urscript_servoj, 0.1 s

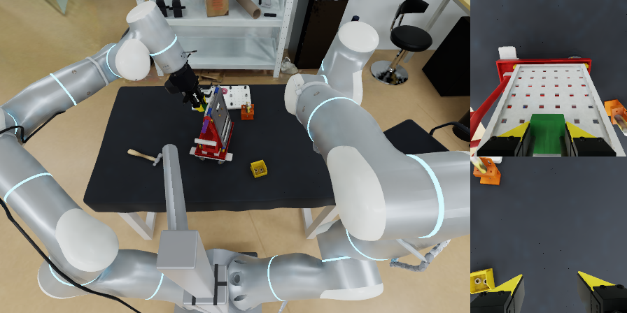R joints 102 -51 -93 126 10 37 -12, 519 -329 251, 17 3 -99, 19 -98 0, 48. L joints 20 -41 -44 90 47 12 -119, 590 78 237, -9 -39 -91, 98 -21 -1, 30. Camera -115 -42 965, 55 -1 -84, 1 -100 2
servoj([1.7789, -0.8843, -1.6293, 2.2041, 0.1708, 0.6437, -0.2068]) # right
rq_move(111) # right
servoj([0.3467, -0.7193, -0.7705, 1.5734, 0.8258, 0.2040, -2.0739]) # left
rq_move(166) # left

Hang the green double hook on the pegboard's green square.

servoj([0.3758, -0.7148, -0.7784, 1.5947, 0.8051, 0.2464, -2.0640]) # left
rq_move(255) # left
